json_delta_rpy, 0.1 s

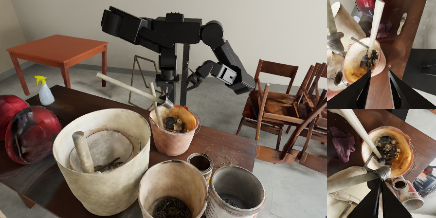R 423 37 317, -1 -1 -100, -20 98 -1, 3. L 237 100 257, 42 -60 -68, -90 -18 -40, 40. Camera 1219 214 798, -80 -20 -56, -24 97 0

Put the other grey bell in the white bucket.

{"right": {"position": {"x": 15.1, "y": -15.7, "z": 15.9}, "rotation": {"roll": -0.9, "pitch": -1.2, "yaw": 1.1}, "grip": 0.00}, "left": {"position": {"x": 0.3, "y": -1.1, "z": 1.1}, "rotation": {"roll": -0.3, "pitch": -0.3, "yaw": -0.1}}}
